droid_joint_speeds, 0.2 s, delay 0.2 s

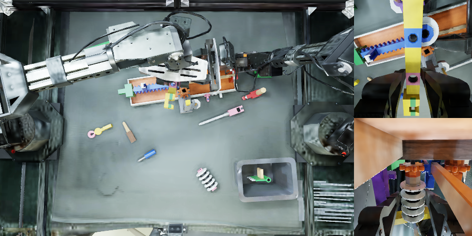R joints -43 32 37 -49 -78 16, 184 -15 92, -12 99 2, -99 -12 0, 40. L joints 17 27 -24 -2 86 -67, 131 7 148, -3 0 -100, -12 -99 0, 20. Camera -5 -7 717, 7 1 -100, 1 -100 0

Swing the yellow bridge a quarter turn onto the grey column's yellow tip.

[0.00, 0.00, 0.00, 0.00, 0.00, 0.00, 1.00, -0.01, 0.09, -0.14, 0.00, 0.05, -0.24, 0.76]
